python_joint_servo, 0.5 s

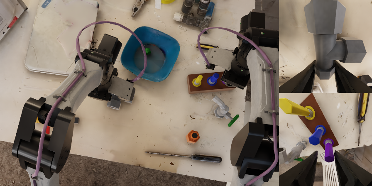R joints 2 138 126 -80 0 -73, 456 -215 84, -5 -1 -100, 96 -26 -5, 41. L joints -11 120 80 -51 0 84, 370 161 22, -1 0 -100, -100 8 1, 40. Camera 142 12 990, 23 4 -97, 17 -99 0
right.servo_j([0.034, 2.414, 2.192, -1.403, 0.006, -1.269])
right.gripper.move(0.041)
left.servo_j([-0.188, 2.086, 1.393, -0.883, -0.004, 1.467])
left.gripper.move(0.040)

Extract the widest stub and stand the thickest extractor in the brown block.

right.servo_j([0.034, 2.378, 2.094, -1.284, 0.009, -1.237])
left.servo_j([-0.188, 2.086, 1.393, -0.883, -0.004, 1.471])
left.gripper.move(0.000)
